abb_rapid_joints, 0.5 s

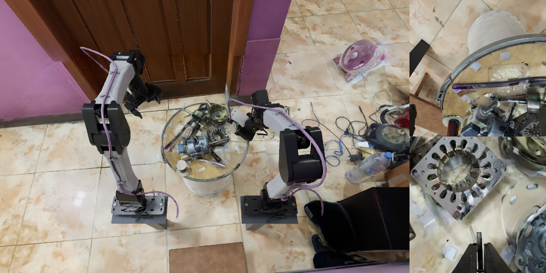R joints 7 89 50 -37 -25 -52, 287 -143 83, 16 44 -88, 89 -46 -7, 5. L joints -2 112 103 -85 7 -48, 352 217 170, -8 -12 -99, 73 -69 3, 89. Camera -181 -27 968, 45 2 -89, 0 -100 -2
T_ROB_R: MoveAbsJ [7.1,89.0,50.2,-37.3,-24.8,-51.7], vmax, fine, tool0;
T_ROB_R: g_MoveTo 4.7;
T_ROB_L: MoveAbsJ [-1.9,112.4,102.7,-84.8,7.1,-48.3], vmax, fine, tool0;
T_ROB_L: g_MoveTo 89.2;

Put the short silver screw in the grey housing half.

T_ROB_R: MoveAbsJ [3.2,101.1,62.4,-40.6,-21.4,-62.1], vmax, fine, tool0;
T_ROB_R: g_MoveTo 0.0;
T_ROB_L: g_MoveTo 89.6;
